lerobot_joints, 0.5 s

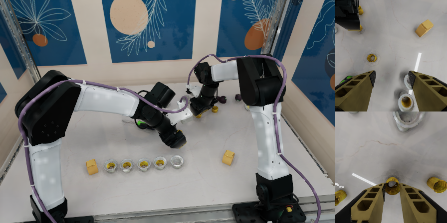R joints 13 123 91 -42 -4 -14, 455 -186 34, 25 13 -96, 48 -88 0, 26. L joints -50 105 69 -19 11 19, 271 -66 89, 21 -55 -81, -95 -32 -3, 68. Camera -297 19 676, 77 -7 -64, -9 -100 0
{"right_j1.pos": 13.4, "right_j2.pos": 123.3, "right_j3.pos": 91.2, "right_j4.pos": -41.6, "right_j5.pos": -4.0, "right_j6.pos": -14.1, "right_grip.pos": 28, "left_j1.pos": -49.8, "left_j2.pos": 105.1, "left_j3.pos": 69.3, "left_j4.pos": -19.4, "left_j5.pos": 11.1, "left_j6.pos": 19.5, "left_grip.pos": 73}

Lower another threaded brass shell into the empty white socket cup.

{"right_j1.pos": 15.0, "right_j2.pos": 103.8, "right_j3.pos": 77.2, "right_j4.pos": -43.8, "right_j5.pos": -5.3, "right_j6.pos": -17.9, "right_grip.pos": 24, "left_j1.pos": -42.1, "left_j2.pos": 114.7, "left_j3.pos": 80.8, "left_j4.pos": -19.1, "left_j5.pos": 8.9, "left_j6.pos": 13.6, "left_grip.pos": 73}
